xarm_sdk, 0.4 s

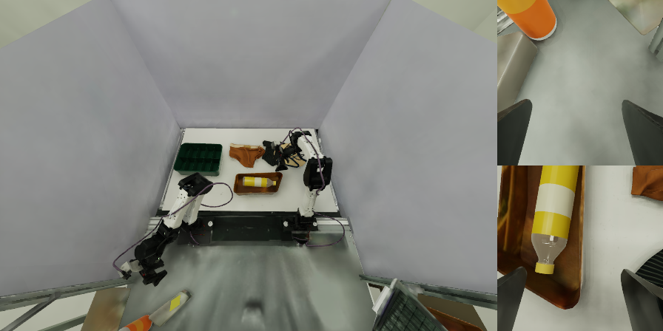R 332 -172 153, -16 79 -59, 98 6 -19, 90. L -246 447 103, -80 41 -42, 53 83 -20, 87. Camera -164 -13 964, 52 1 -86, 0 -100 -1
right.set_servo_cartesian([332.4, -172.5, 153.1, -162.2, -51.8, 79.6])
right.set_gripper_position(839)
left.set_servo_cartesian([-246.5, 446.6, 102.6, -155.3, -62.1, 125.2])
left.set_gripper_position(814)

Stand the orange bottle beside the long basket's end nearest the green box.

right.set_servo_cartesian([333.1, -172.4, 153.0, -162.5, -51.8, 79.8])
right.set_gripper_position(850)
left.set_servo_cartesian([-318.4, 435.1, 139.0, -177.9, -80.6, 155.8])
left.set_gripper_position(816)
